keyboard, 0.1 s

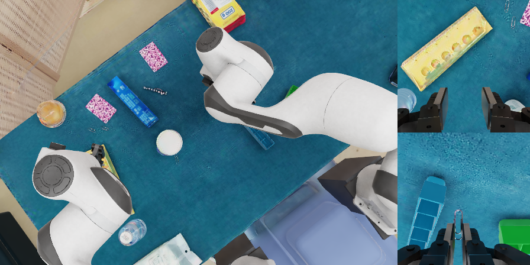R 145 1106 202, 39 88 -26, 50 4 87, 7. L -258 946 -5, -6 100 1, 27 0 96, 32. Camera 1224, -1 100 10, 100 1 0

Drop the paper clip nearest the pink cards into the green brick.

R> d8 w3 l1 x7
